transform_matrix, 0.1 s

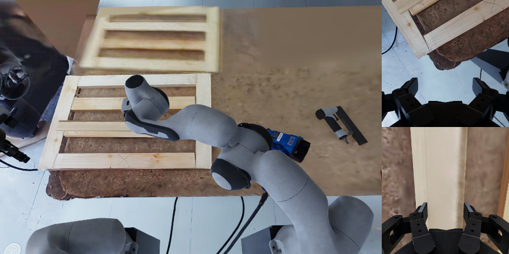R 525 239 40, 0 0 -100, 100 -2 0, 53. L 274 619 316, 0 0 -100, -50 -86 0, 85. Camera -43 25 1069, 47 1 -88, -1 -100 -2
right matrix: 0.024 1.000 -0.002 0.525 1.000 -0.024 0.002 0.239 0.002 -0.002 -1.000 0.040; gripper: 0.053
left matrix: 0.865 -0.502 -0.004 0.274 -0.502 -0.865 0.000 0.619 -0.003 0.002 -1.000 0.316; gripper: 0.085

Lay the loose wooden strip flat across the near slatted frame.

right matrix: 0.021 1.000 -0.002 0.524 1.000 -0.021 -0.003 0.238 -0.003 -0.002 -1.000 0.040; gripper: 0.019
